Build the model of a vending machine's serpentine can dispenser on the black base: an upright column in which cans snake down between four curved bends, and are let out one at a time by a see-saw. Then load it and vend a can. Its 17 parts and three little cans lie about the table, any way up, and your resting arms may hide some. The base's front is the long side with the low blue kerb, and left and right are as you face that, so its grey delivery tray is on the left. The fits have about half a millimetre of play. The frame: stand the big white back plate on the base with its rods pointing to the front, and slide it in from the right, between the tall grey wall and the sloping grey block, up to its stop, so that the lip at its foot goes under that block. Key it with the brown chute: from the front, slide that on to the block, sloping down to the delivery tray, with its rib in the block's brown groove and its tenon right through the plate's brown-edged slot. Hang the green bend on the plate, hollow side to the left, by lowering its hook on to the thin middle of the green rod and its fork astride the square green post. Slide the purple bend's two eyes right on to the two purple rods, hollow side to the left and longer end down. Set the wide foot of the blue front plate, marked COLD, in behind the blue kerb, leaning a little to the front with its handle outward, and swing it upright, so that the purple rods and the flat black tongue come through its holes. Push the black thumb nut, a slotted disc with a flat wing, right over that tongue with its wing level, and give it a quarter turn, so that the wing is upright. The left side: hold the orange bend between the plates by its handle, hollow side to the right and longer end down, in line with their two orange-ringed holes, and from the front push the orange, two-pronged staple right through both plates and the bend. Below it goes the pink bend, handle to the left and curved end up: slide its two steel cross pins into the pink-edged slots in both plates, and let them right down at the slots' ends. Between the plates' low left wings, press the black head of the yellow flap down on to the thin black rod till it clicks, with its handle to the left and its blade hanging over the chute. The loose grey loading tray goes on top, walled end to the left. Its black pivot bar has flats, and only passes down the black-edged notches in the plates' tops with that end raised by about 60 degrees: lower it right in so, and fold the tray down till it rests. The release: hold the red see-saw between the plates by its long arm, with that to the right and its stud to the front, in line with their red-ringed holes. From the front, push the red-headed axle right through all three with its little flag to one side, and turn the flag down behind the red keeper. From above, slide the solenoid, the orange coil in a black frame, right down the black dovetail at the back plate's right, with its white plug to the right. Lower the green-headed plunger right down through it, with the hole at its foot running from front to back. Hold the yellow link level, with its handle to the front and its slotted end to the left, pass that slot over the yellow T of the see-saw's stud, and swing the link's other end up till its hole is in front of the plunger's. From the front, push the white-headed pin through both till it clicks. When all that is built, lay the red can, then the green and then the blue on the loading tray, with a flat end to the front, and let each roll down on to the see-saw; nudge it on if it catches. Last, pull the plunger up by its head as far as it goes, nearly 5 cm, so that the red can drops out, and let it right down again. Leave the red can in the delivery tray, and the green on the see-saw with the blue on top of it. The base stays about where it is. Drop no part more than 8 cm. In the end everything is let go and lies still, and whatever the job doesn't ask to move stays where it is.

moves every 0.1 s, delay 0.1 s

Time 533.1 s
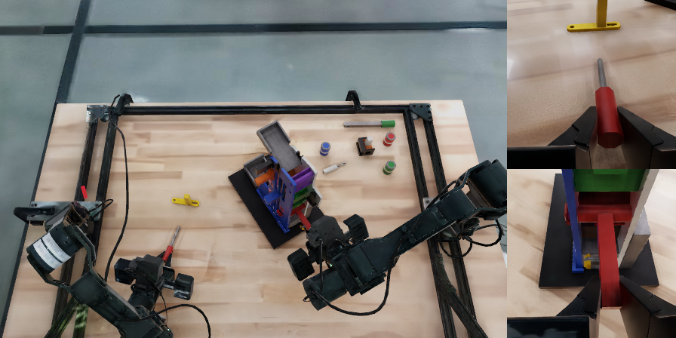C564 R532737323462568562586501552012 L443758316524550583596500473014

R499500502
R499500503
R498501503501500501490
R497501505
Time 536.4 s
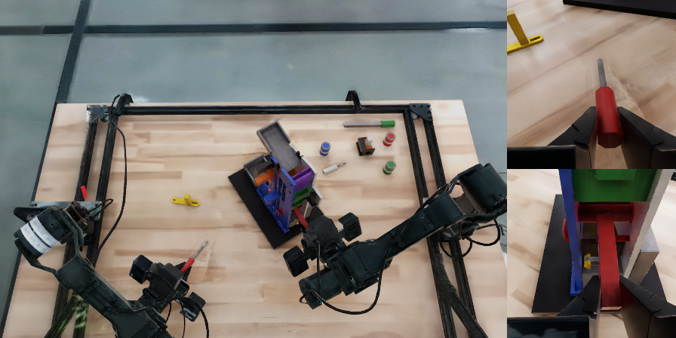C564 R529739328458558570586501551012 L458753307546555570581508441014

L513499491502509501490
L513498491502509500490
L510499494501506500490
L510498493502506500490
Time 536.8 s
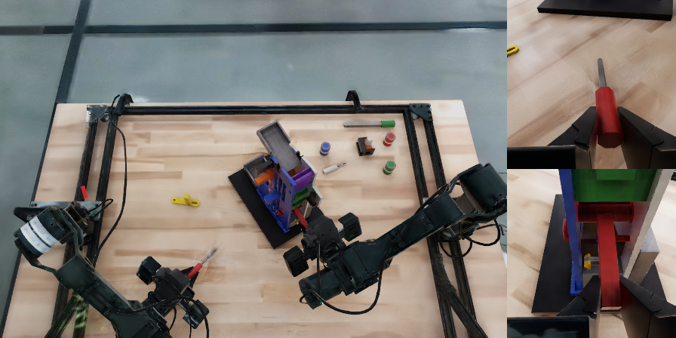C564 R529739328458558570586501551012 L463752304553553566573510433014

L511496492503507500490
L512496492504508500490
L513496492503508500490
L511496493503507500490
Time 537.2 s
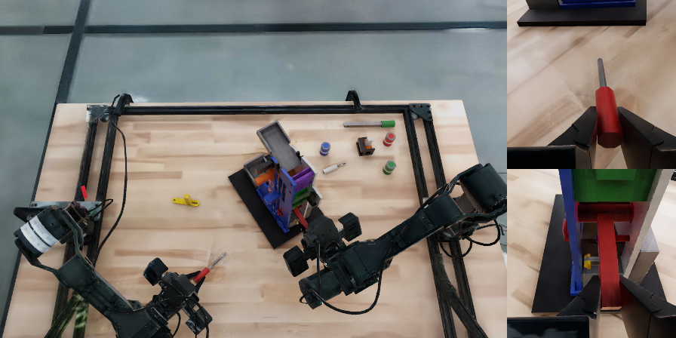C564 R529739328458558570586501551012 L467751301559551562566513426014

L510495493504506500490
L511494493504506499490
L512493492504507499490
L512494492505507499490
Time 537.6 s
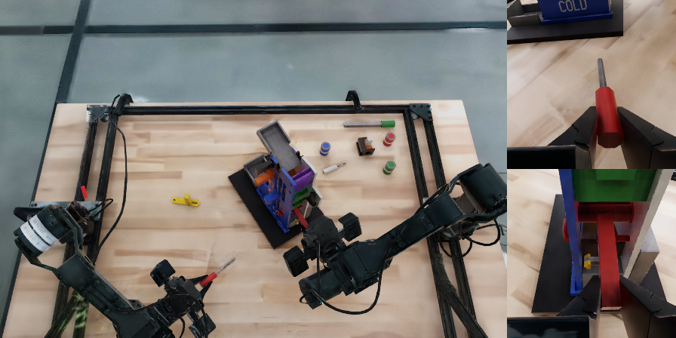C564 R529739328458558570586501551012 L472749298565548559559516421014

L510495494505506500490
L516490492508509499490
L522485489512512499490
L524483491516511500490
